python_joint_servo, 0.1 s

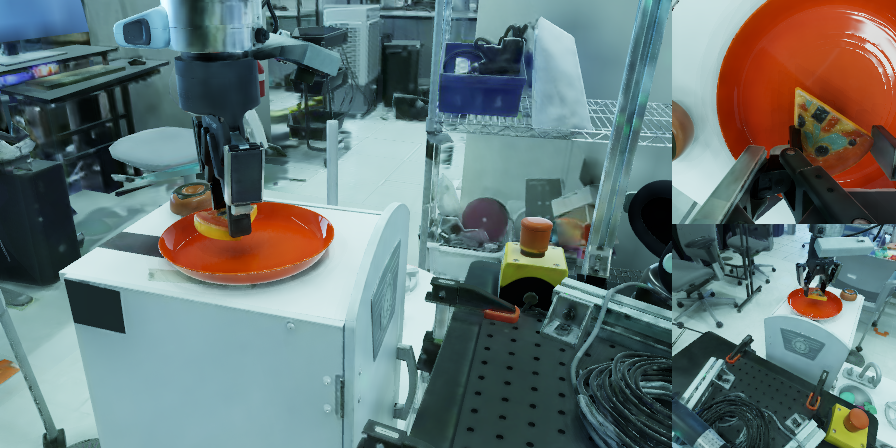R joints 48 22 -46 -126 23 139 -63, 551 14 42, -1 -1 -100, -76 65 0, 55. Camera 242 476 278, 35 -84 -41, -92 -38 0
arm.servo_j([0.830, 0.377, -0.806, -2.195, 0.400, 2.420, -1.100])
arm.gripper.move(0.055)

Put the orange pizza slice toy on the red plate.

arm.servo_j([0.778, 0.435, -0.754, -2.165, 0.460, 2.444, -1.167])
arm.gripper.move(0.016)
